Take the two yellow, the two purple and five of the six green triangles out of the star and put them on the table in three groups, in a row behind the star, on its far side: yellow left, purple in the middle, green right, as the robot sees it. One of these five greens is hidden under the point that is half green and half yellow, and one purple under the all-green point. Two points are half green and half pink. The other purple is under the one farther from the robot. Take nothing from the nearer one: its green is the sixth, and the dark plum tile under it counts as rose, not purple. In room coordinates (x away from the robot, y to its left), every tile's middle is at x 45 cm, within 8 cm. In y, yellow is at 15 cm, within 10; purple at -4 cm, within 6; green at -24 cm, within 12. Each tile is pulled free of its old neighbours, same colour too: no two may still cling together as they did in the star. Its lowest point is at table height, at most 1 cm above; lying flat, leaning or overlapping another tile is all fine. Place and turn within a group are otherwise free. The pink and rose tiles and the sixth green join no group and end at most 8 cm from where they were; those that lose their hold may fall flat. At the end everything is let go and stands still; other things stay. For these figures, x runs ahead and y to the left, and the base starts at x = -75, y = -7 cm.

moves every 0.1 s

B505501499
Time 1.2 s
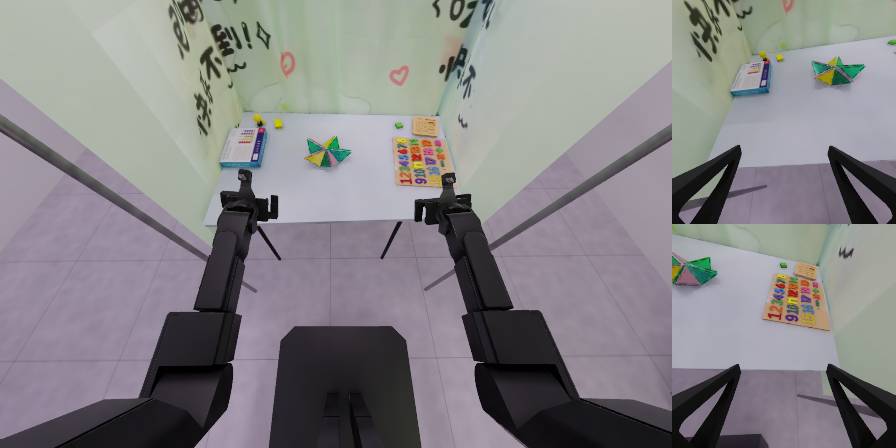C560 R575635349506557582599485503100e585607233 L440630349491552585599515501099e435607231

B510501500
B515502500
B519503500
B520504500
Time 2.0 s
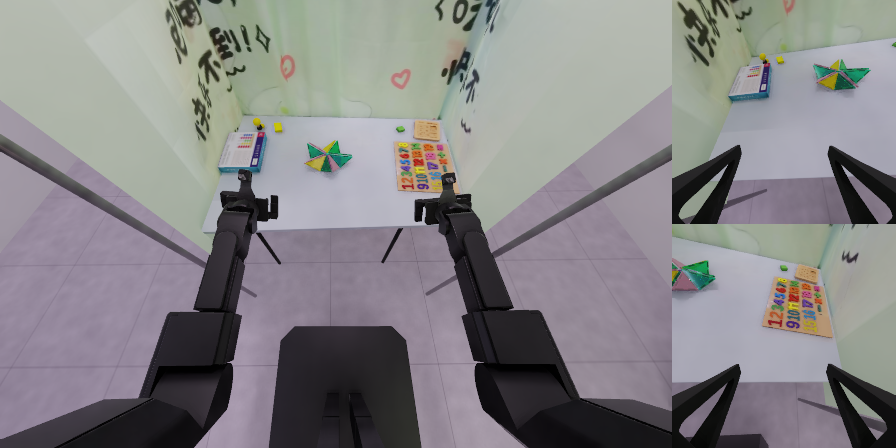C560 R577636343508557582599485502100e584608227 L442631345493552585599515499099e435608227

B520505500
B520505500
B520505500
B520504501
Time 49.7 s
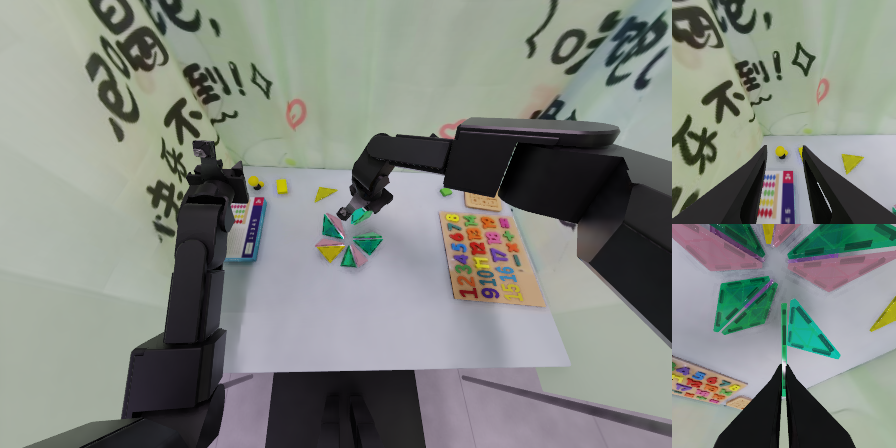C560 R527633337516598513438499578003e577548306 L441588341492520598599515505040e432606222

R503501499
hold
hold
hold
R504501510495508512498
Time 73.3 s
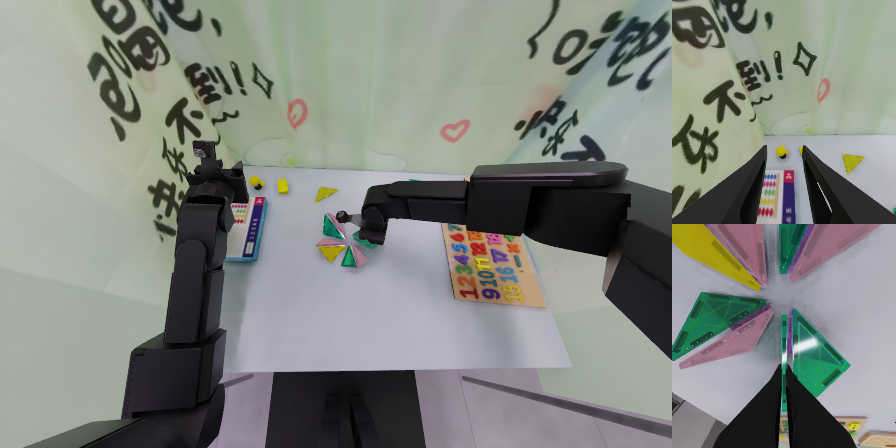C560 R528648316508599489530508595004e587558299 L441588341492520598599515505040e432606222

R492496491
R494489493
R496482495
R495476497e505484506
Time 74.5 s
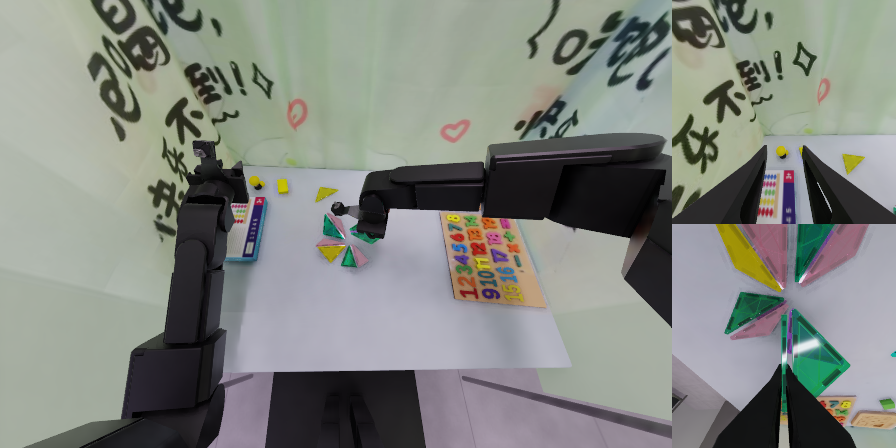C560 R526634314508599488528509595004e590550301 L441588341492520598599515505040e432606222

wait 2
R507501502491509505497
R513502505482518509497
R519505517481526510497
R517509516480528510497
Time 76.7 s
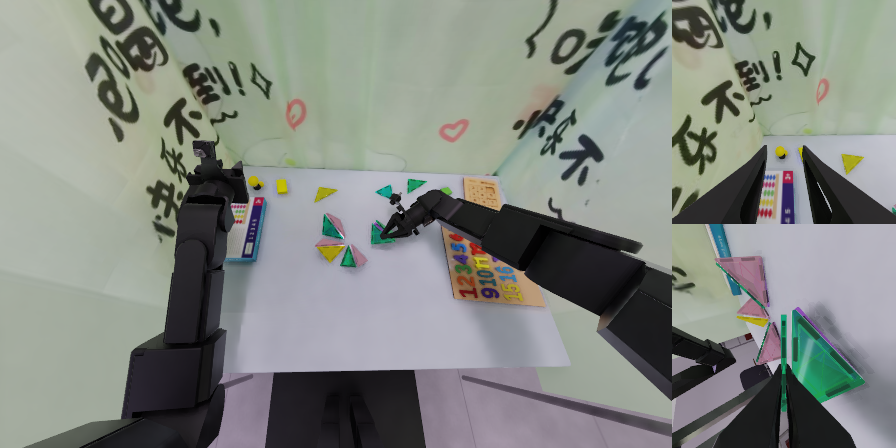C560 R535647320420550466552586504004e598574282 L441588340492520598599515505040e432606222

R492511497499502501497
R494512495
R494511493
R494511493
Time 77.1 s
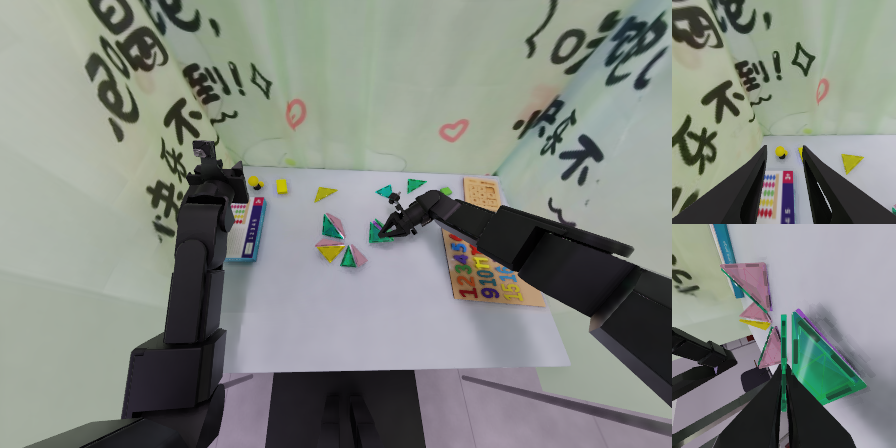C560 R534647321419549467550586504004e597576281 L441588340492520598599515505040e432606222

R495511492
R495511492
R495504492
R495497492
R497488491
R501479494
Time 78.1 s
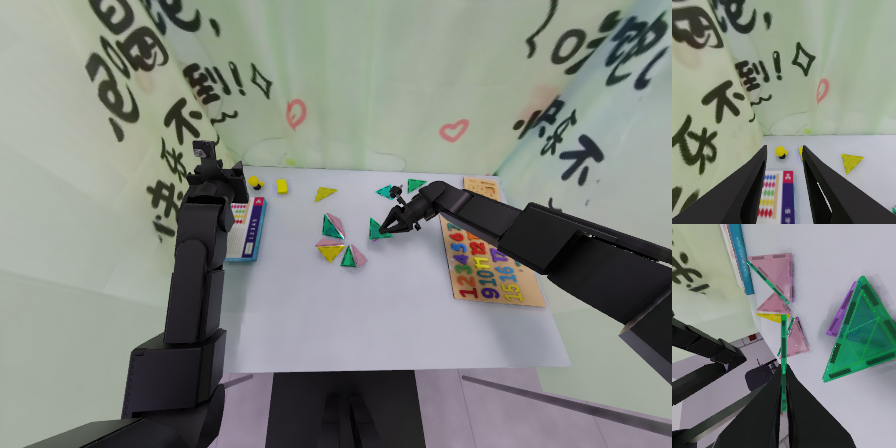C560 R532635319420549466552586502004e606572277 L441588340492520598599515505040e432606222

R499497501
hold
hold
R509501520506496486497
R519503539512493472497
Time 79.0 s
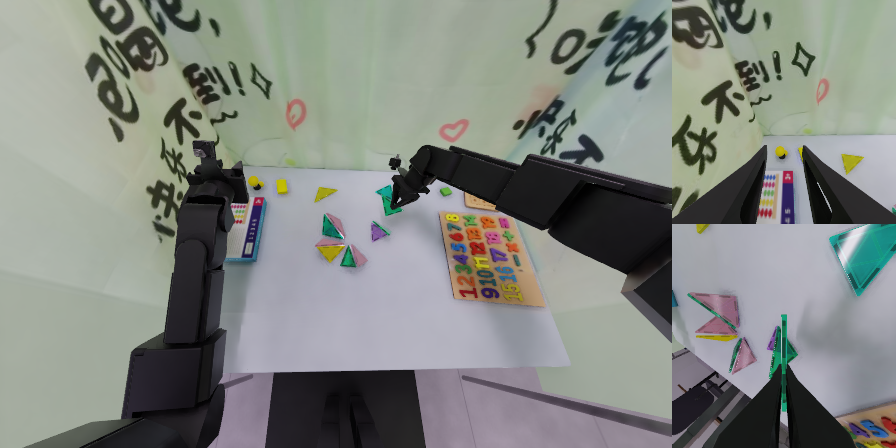C560 R544637341467593481586537536004e601557292 L441588340492520598599515505040e432606222

R511506534521484474497
R512503537522484475497
R510500538523482477497
R509503536523479478497
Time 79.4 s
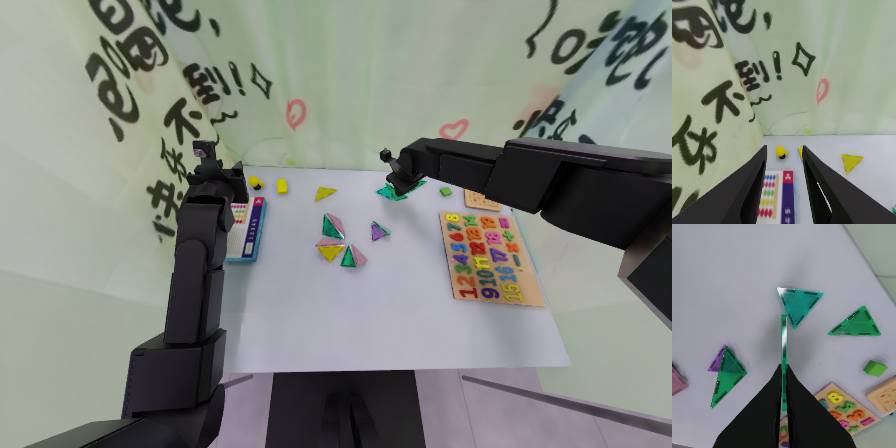C560 R551639356504599511579490561004e594552299 L441588341492520598599515505040e432606222

R510505533522478479497
R511504533522478480497
R511503532521478482497
R510503532520477482497
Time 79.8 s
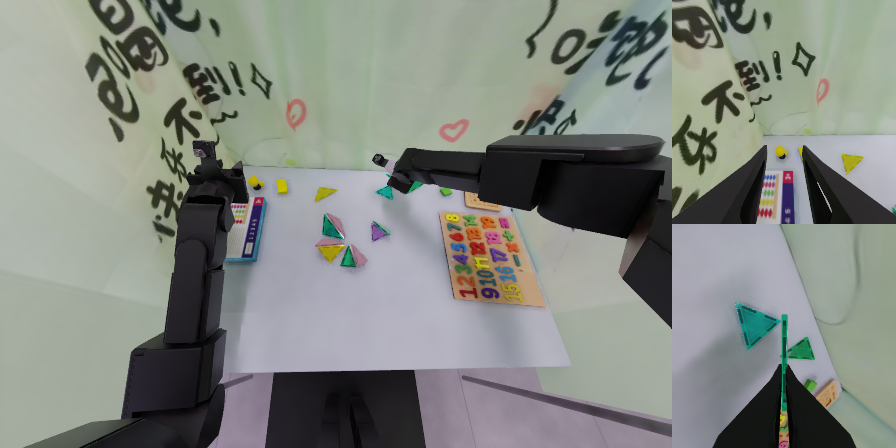C560 R556640368519588543553454572004e589550302 L441588341492520598599515505040e432606222

R510516530519477483497
R509529528519476483497e470527498
R507528515510487489497e475526496
R506530494499500496497
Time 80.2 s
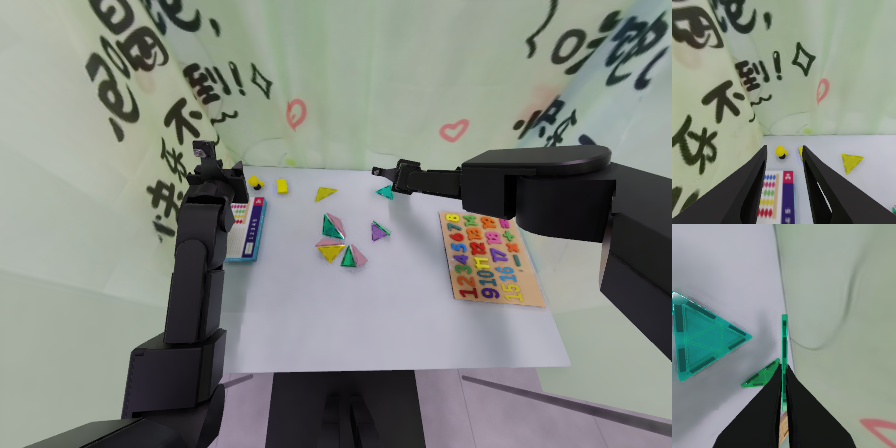C560 R560646379519570569519429568004e581556302 L441588341492520598599515505040e432606222

R501515497
R496508501
R495504502500499500514
R494503501500499500509
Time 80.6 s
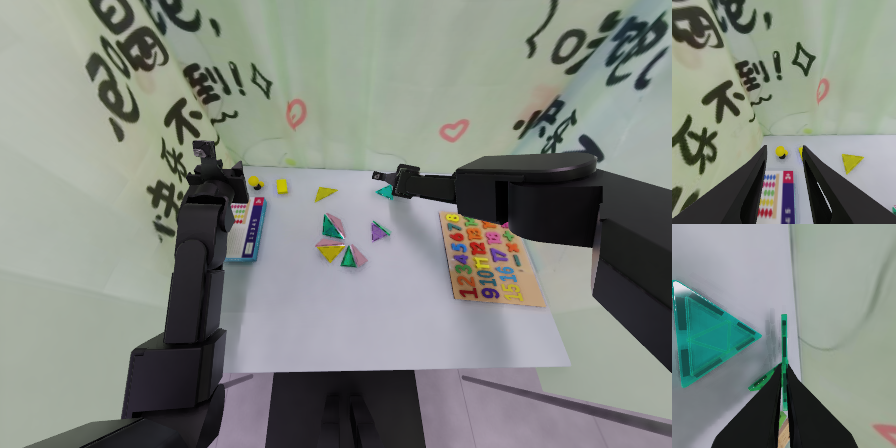C560 R561649379520570568519429568005e579558301 L441588341492520598599515505040e432606222

R496502500500500500507
R495502500
R494502500
R494501500
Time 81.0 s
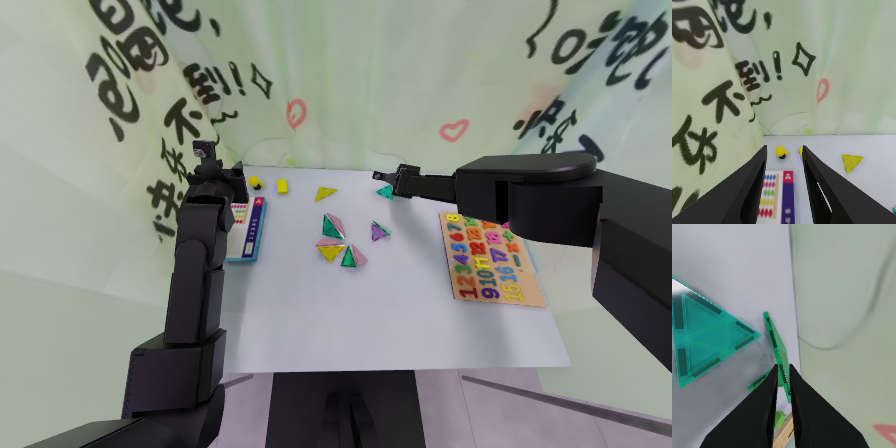C560 R561649379520570568519429568013e579558301 L441588341492520598599515505040e432606222

R494501500500499500514
R494502500500499500514
R494502499500499500508
R494502499
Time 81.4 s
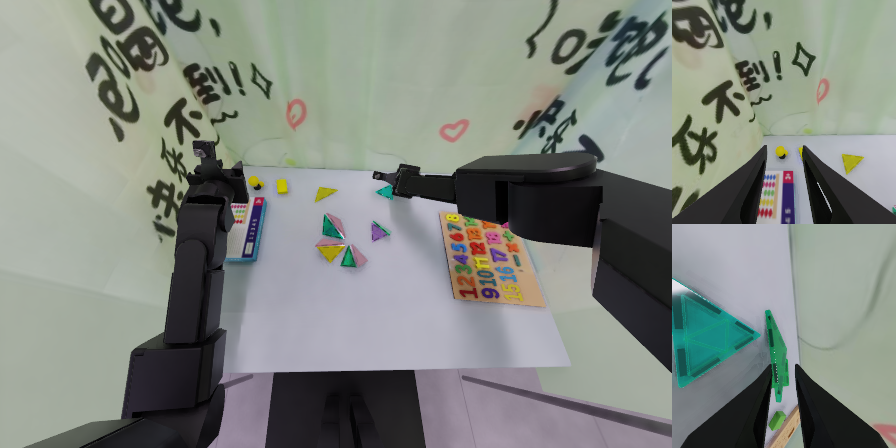C560 R561649379520570568519429567026e579558301 L441588341492520598599515505040e432606222

R494502499
R494502499
R494502499
R494502500
R494502500
R494501500
R495501500
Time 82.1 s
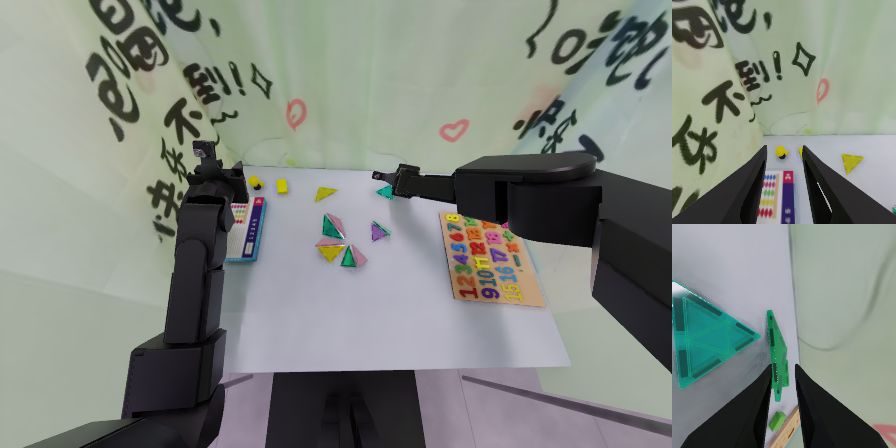C560 R561649379520570569519429567026e579558301 L441588341492520598599515505040e432606222

R495502500
R495502499
R495501500
R495501500
R495502499
R495502499
R495502500
R496501500
R495501500
R495502499
R495502499
R495502500
R496501500
R496501500
R495501500
R495502499
R495502499
R495502499
R496501500
R496502500
R495499497
R494496494
R493489489
R497484486
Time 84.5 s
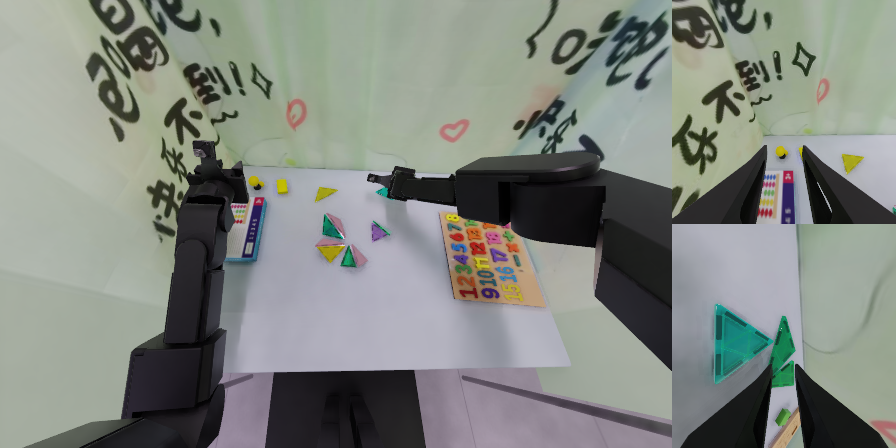C560 R557648376519571568519430568026e580558301 L441588341492520598599515505040e432606222

R504467491
R502455494
R489468477498507505500
R478487458494516509500
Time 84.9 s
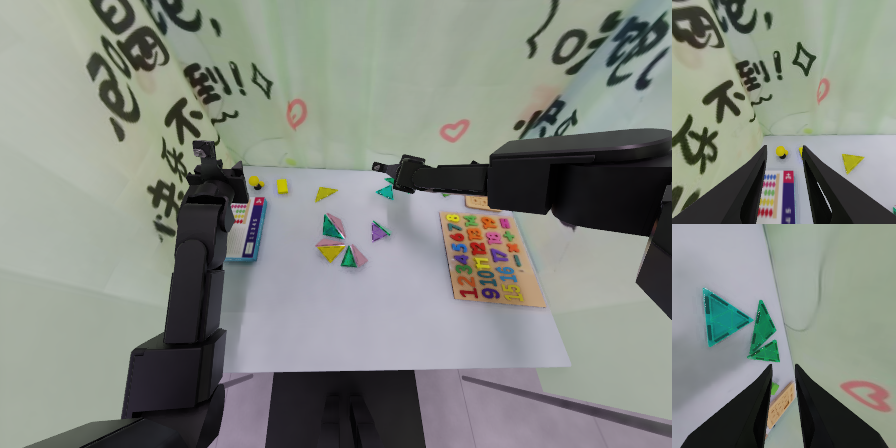C560 R558633370526571565527430566026e591549301 L441588341492520598599515505040e432606222

R468505443487520514500
R468510441484521514500e508526485
R475504449484523512500e505524487
R476501454483524512500
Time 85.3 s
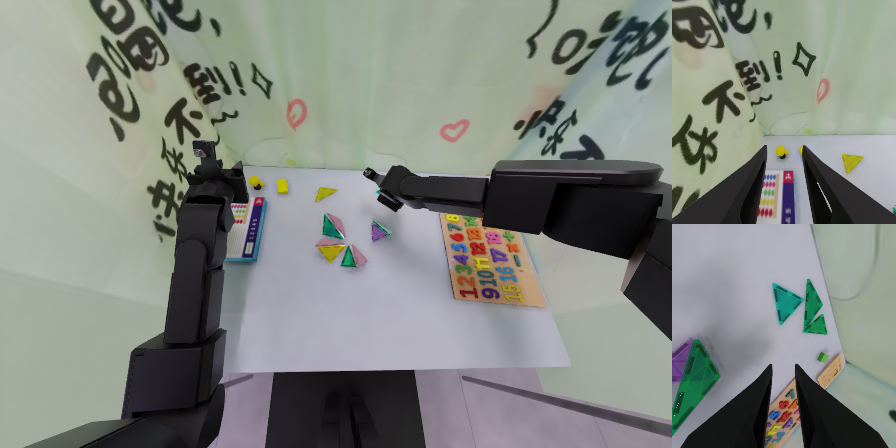C560 R550636348532587537559451564026e593557297 L441588341492520598599515505040e432606222

R475500456481521510500
R472501456480520511500
R470511459481517510500
R475521462482515508500e484513500
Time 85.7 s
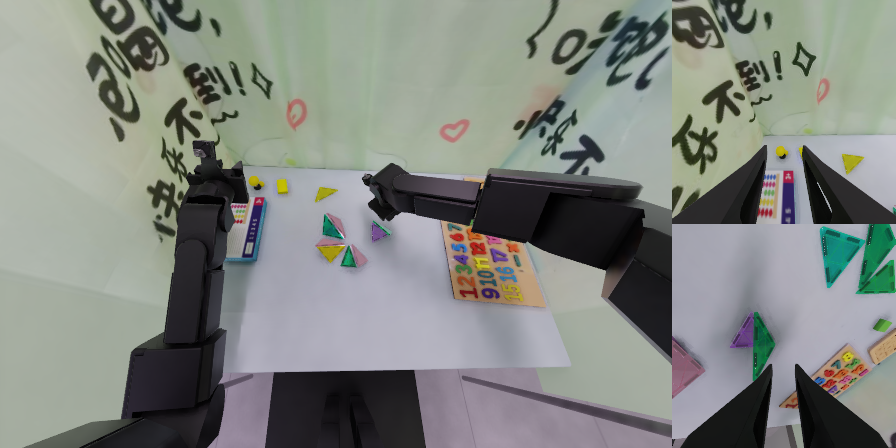C560 R541638330525597501582478553026e591561295 L441588341492520598599515505040e432606222

R486520478489508504500e486504504
R500512497
R504506502
R501503502
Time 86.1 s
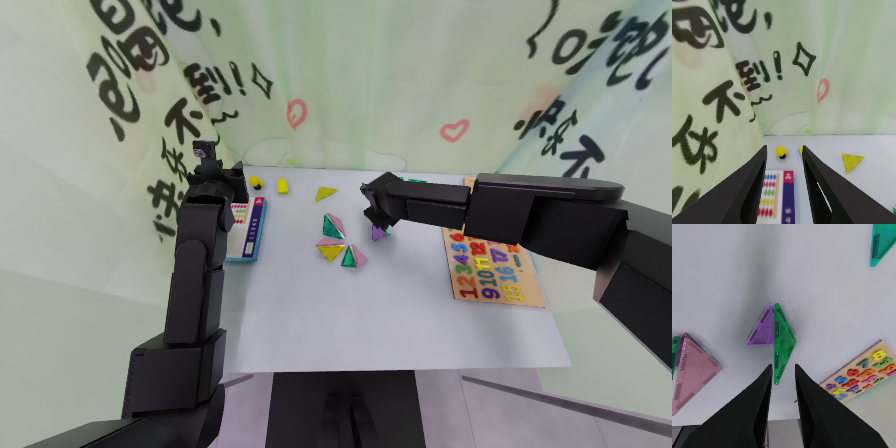C560 R540643326524597495584482551026e589563295 L441588341492520598599515505040e432606222

hold
hold
hold
hold
hold
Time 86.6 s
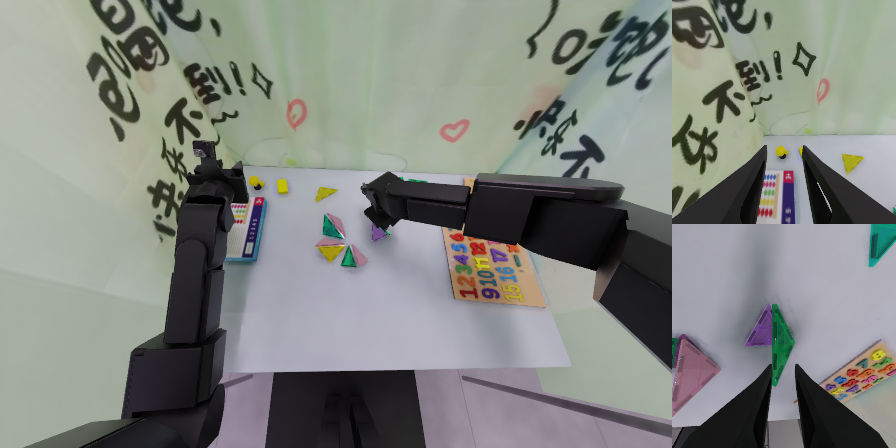C560 R540643327524597495584482551026e589563296 L441588341492520598599515505040e432606222

hold
hold
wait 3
R499502500
R498503500499501500500
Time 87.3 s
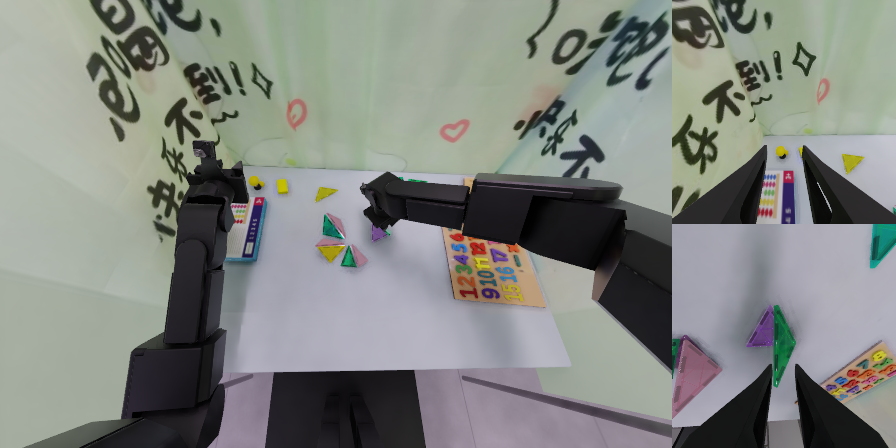C560 R539644327524597494584482551026e588563296 L441588341492520598599515505040e432606222

R498504500
R500505501e493491508
R502505501e494488509
R506502505502499497500
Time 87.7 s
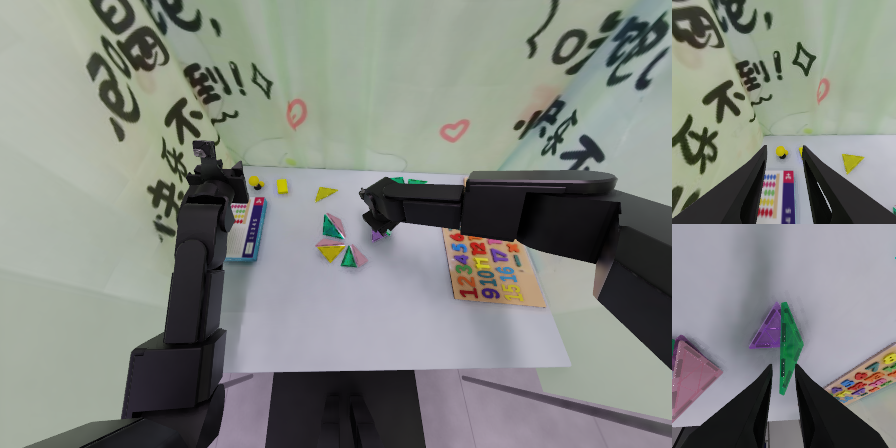C560 R539647325524597492584483551026e586561298 L441588341492520598599515505040e432606222

R503502506
R501504502
R501505501e495495505
R502506501e495494505
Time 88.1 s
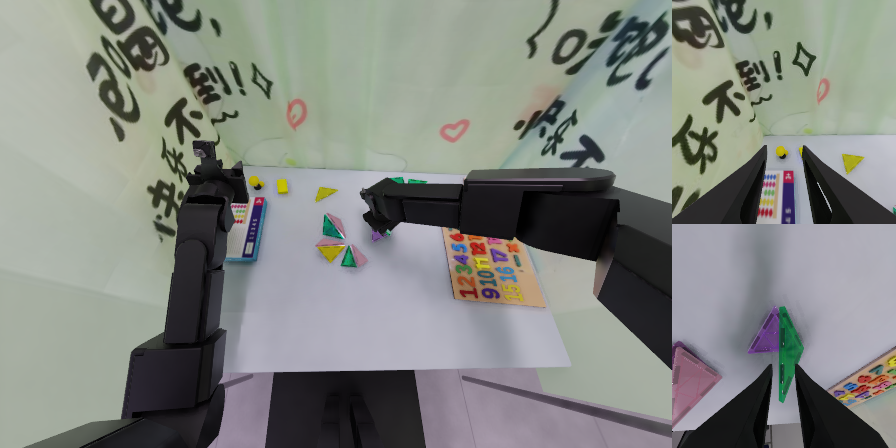C560 R539649325523597492585484550026e585560298 L441588341492520598599515505040e432606222

R504504503
R503502505
R502502503
R501501502
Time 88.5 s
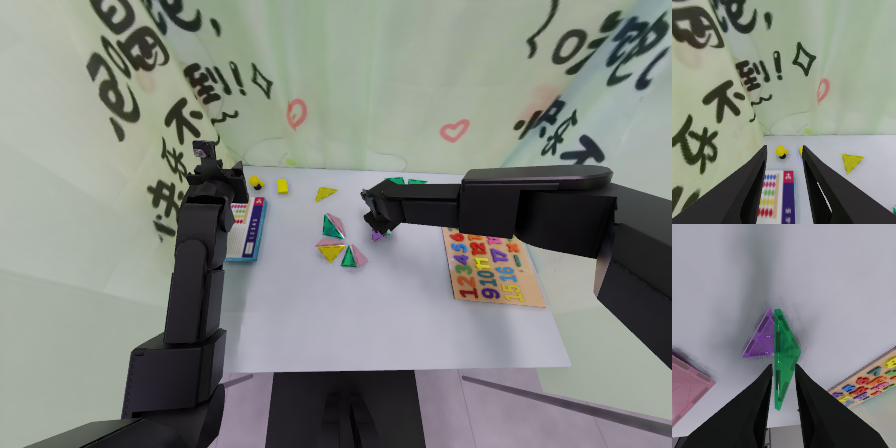C560 R540650326524597493585483550026e584560299 L441588341492520598599515505040e432606222

R499501500500499500484
R498501499500499500484
R498500500500500499491e495494505
R498499500e494493506
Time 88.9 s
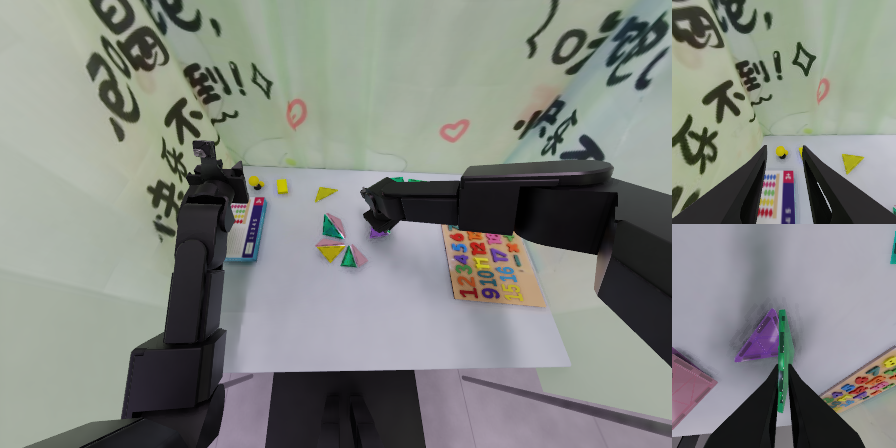C560 R540649327524597493585482550009e583559300 L441588341492520598599515505040e432606222

R499499500
R500498501
R501497502
R502497502
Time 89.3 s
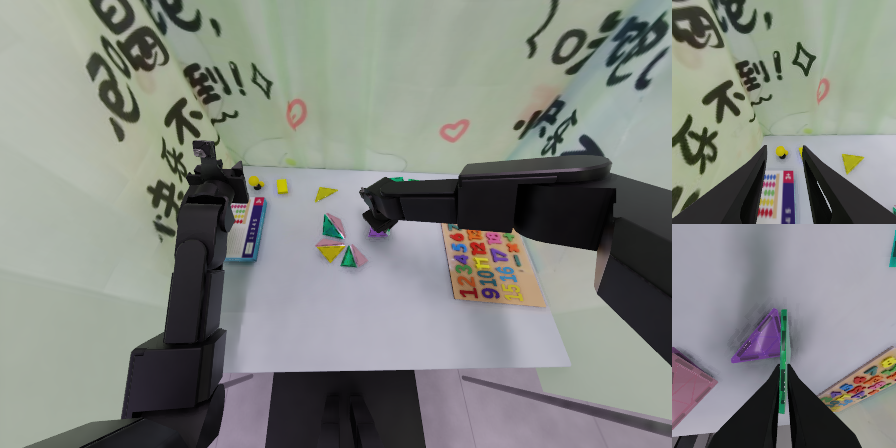C560 R539649327525597493584482551008e582557301 L441588341492520598599515505040e432606222

R503497503500500500493
R505496504500500500493e501490504
R507496505e501489505
R508494508
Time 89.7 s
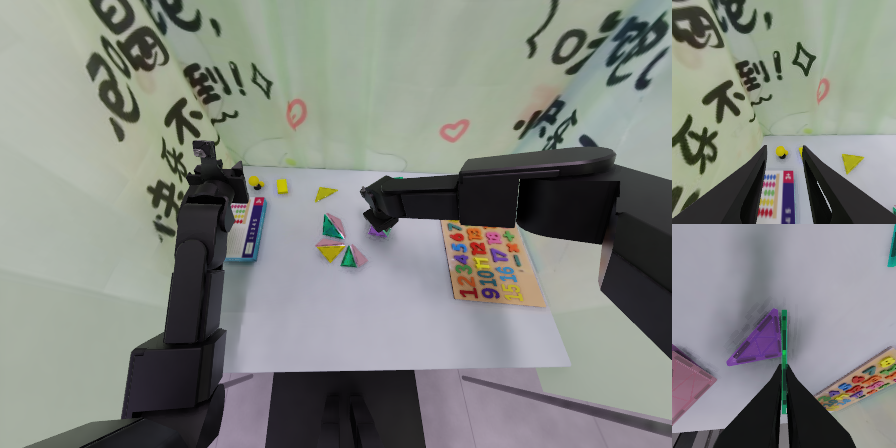C560 R540648328524597493584483551004e582555302 L441588341492520598599515505040e432606222

R505487505
R505480503
R503473503
R506472502
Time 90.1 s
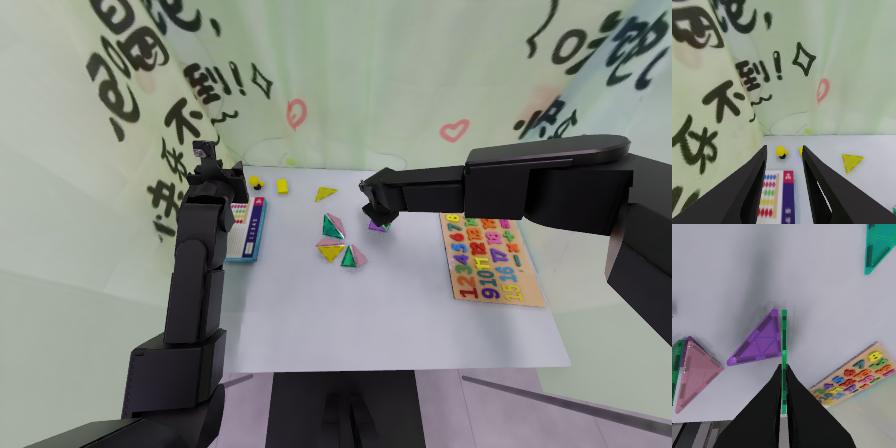C560 R539641328525597493584482552004e583551303 L441588341492520598599515505040e432606222

R507474501
R505474501e509476505
R504482501e506481504
R506490504
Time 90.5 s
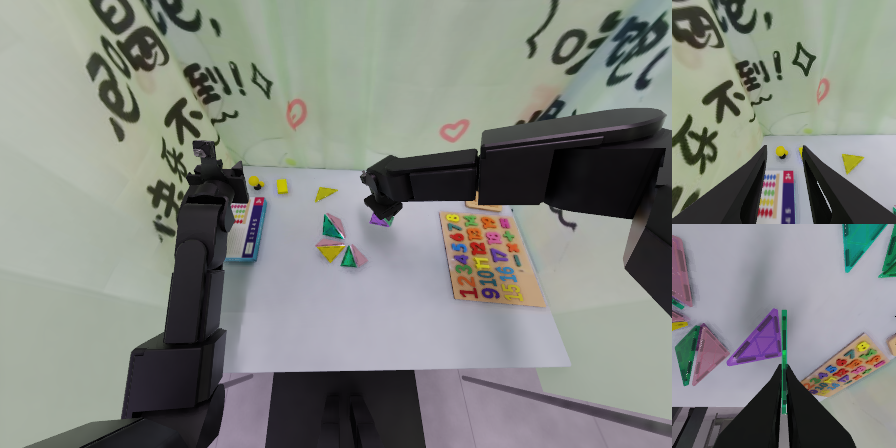C560 R539633329524597493584483552004e585544305 L441588341492520598599515505040e432606222

R507499501
R507500500
R508500500
R507500500
R507500500
R507500500
R507500500
R507500500
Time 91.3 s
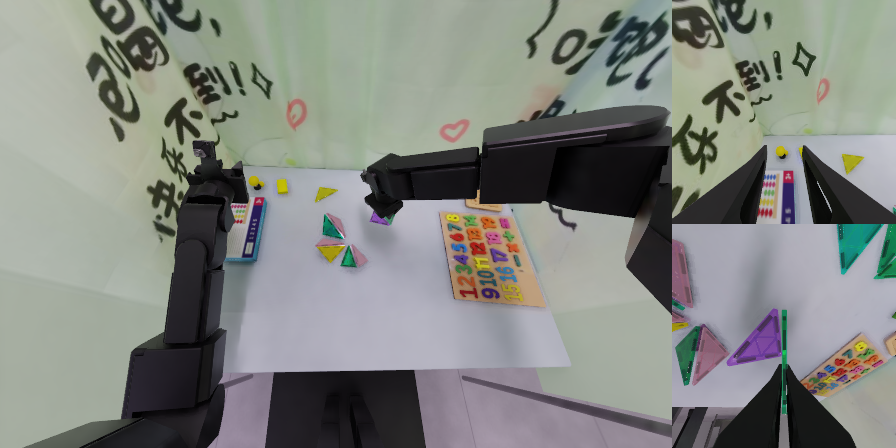C560 R540632329524597493584483551004e585544305 L441588341492520598599515505040e432606222

R506500500
R503500500
hold
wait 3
R499502523512495494497
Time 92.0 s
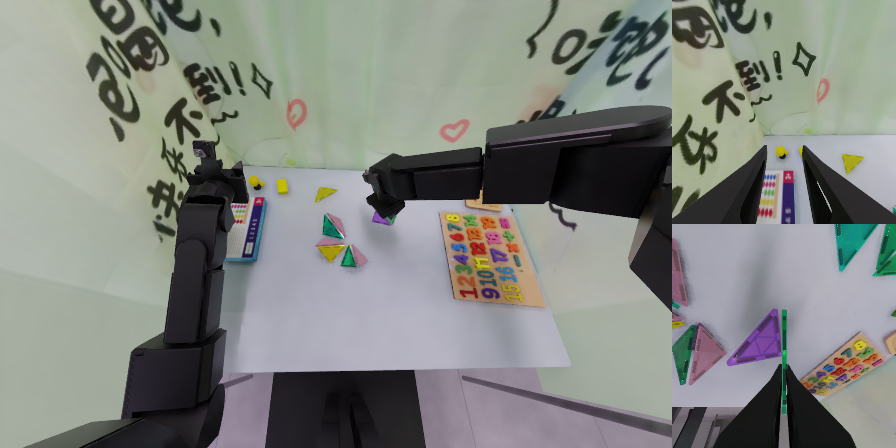C560 R541633331526597497583479551004e585544305 L441588341492520598599515505040e432606222

R497504545523491488497
R491508546526485484497
R484504547528480483497
R489505542526477483497
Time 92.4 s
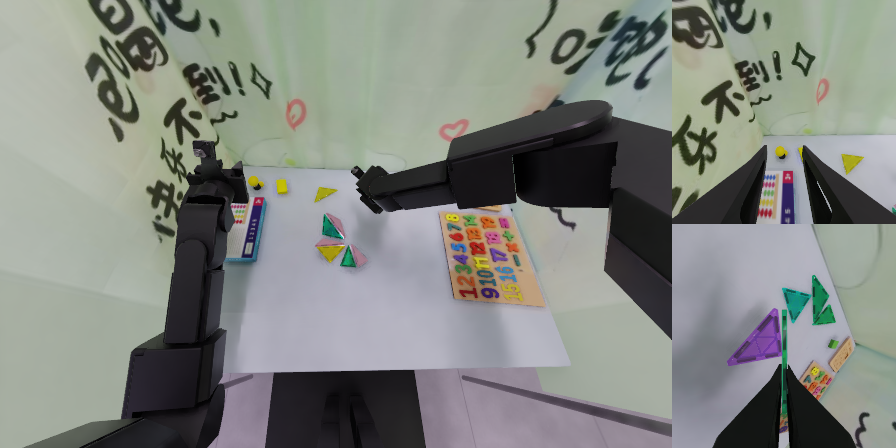C560 R540635349540582540562443554004e573546308 L441588340492520598599515505040e432606222

R494507541524475483497e474521497
R496508538522474483497e484526493
R497515532518476485497
R493522532516474484497
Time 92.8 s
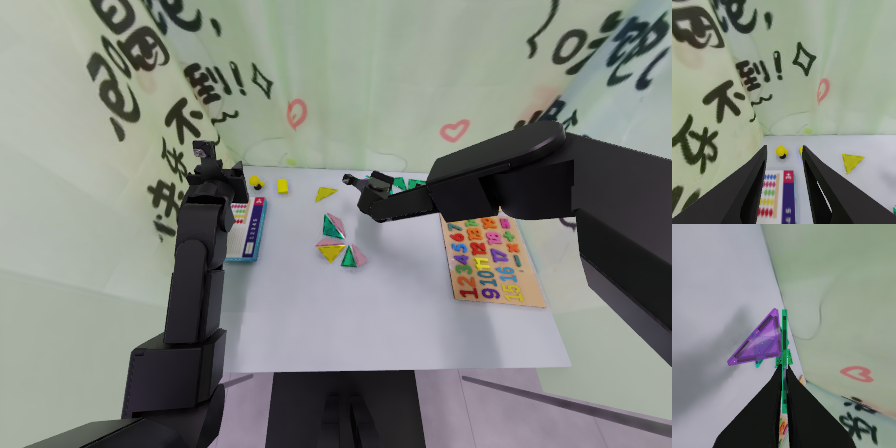C560 R538637365531554578525416548004e566553306 L441588341492520598599515505040e432606222

R493525536516474484497e478539484
R497522522510486489497e488536483
R509520505502502497497
R500509506
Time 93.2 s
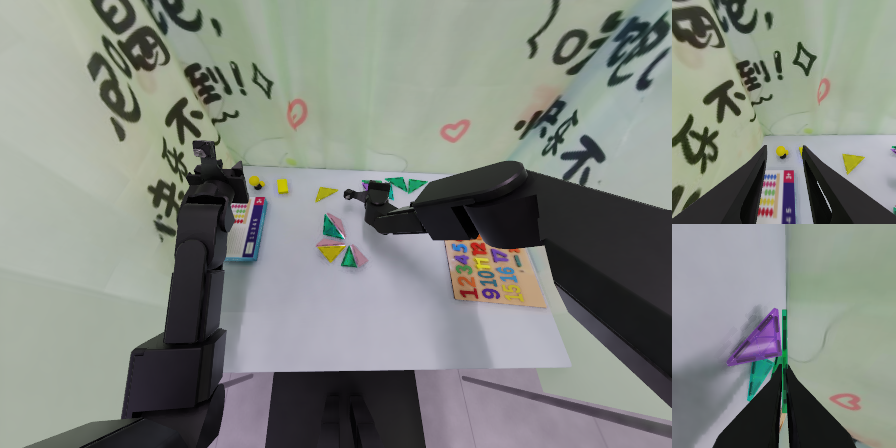C560 R539645371521542588505409542004e562564301 L441588341492520598599515505040e432606222

R494508507
R494509507e494517490
R494514504e494520488
R499518502498504504497
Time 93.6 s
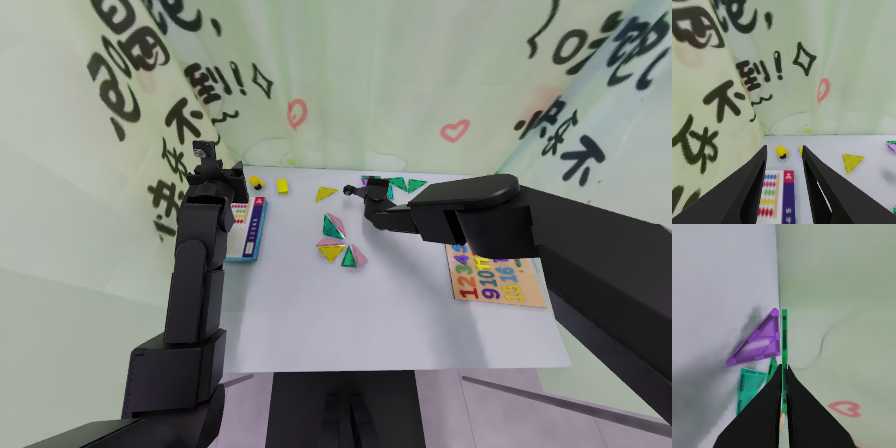C560 R538646376520539590505408539004e560568298 L441588341492520598599515505040e432606222

R498518502498502501497
R496519499497502501497
R494519497497501501497
R494508502
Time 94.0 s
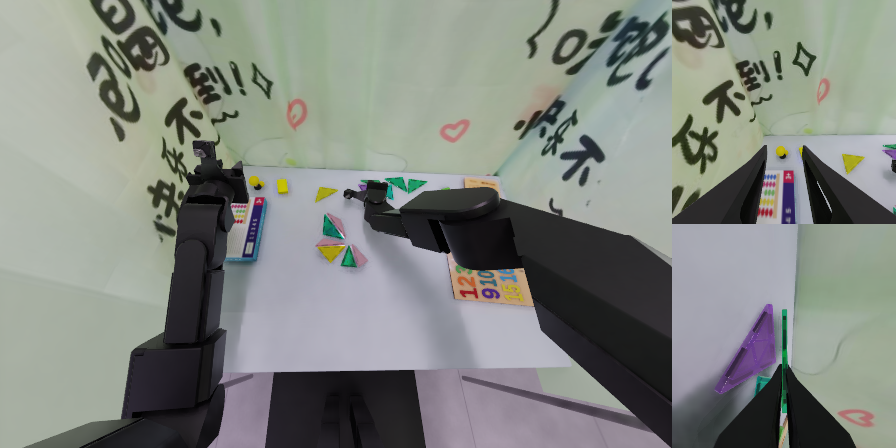C560 R538652377520542589504409542004e555572296 L441588341492520598599515505040e432606222

R498499507501503501497
R499499504500503502497
R496499502e499502499
R493489501
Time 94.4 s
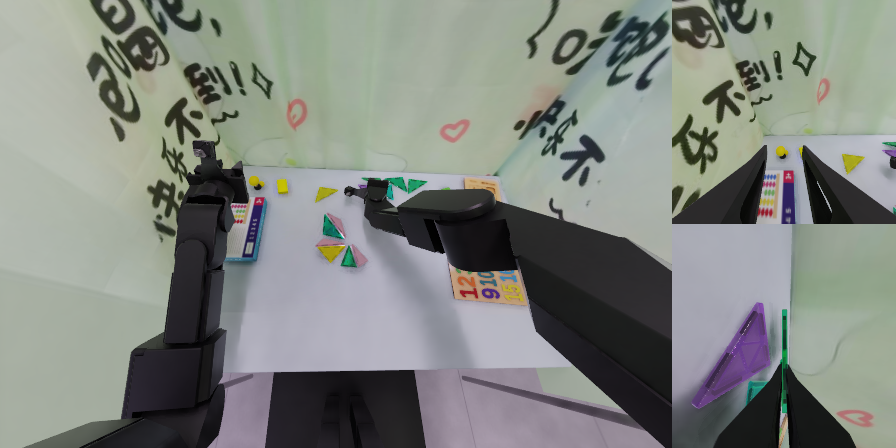C560 R539651379521541589504409541004e554572296 L441588341492520598599515505040e432606222

R496480499
R495476498
R498467507
R495465505
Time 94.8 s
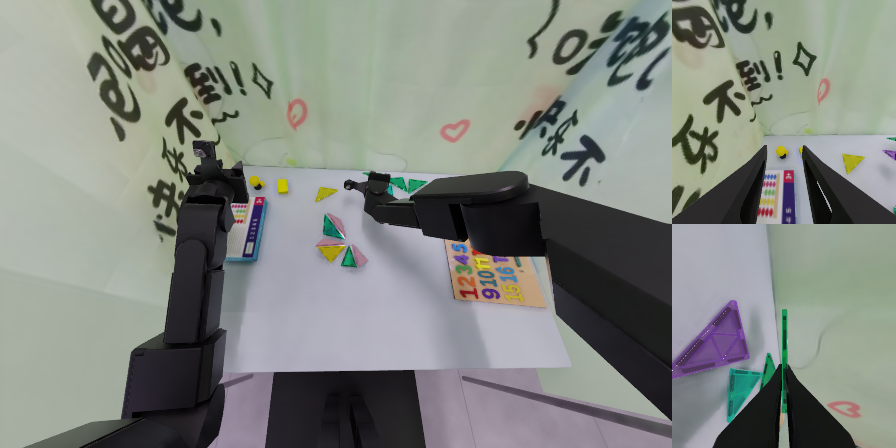C560 R539642378523542588507409542004e564565300 L441588341492520598599515505040e432606222

R492467499
R493479499e518488504
R495491501e509498500
R498499500
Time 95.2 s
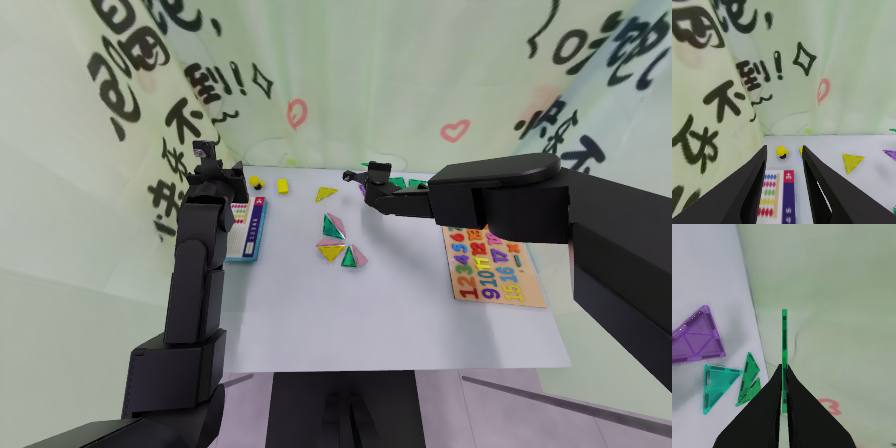C560 R537633379521541589506409541004e570560302 L441588341492520598599515505040e432606222

R499503498
R499503498
R500503499
R500502499
R500503499
R500502499
R500502499
R500502499
R500502499
R500502499
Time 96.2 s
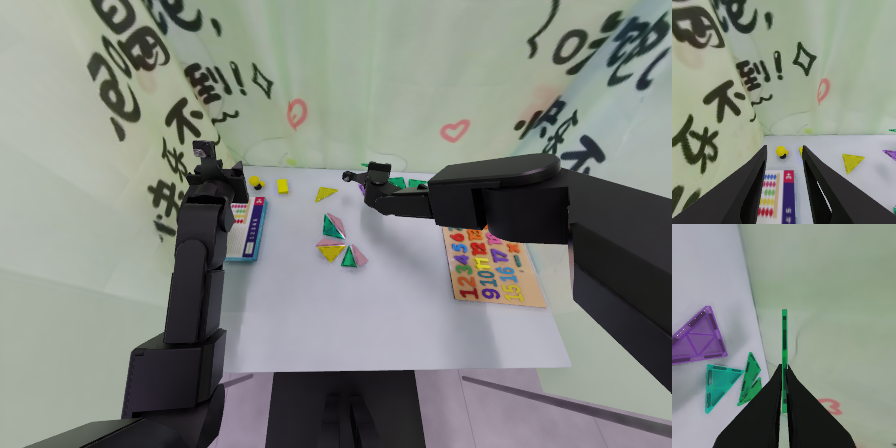C560 R537634379521541589506409541004e570560302 L441588341492520598599515505040e432606222

R500502499
R500502499
hold
hold
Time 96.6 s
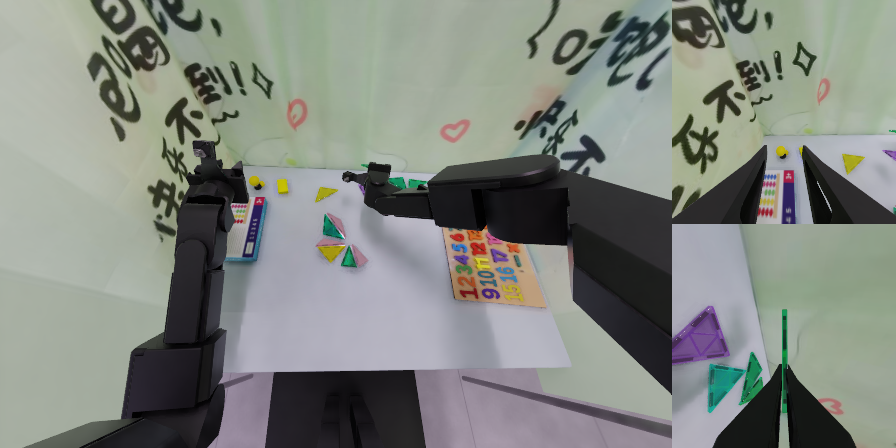C560 R537634378521542588507409541004e571560302 L441588341492520598599515505040e432606222

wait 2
R524502493496507502497
R548504486493515504497
R564505484490520506497
R563506486489523507497
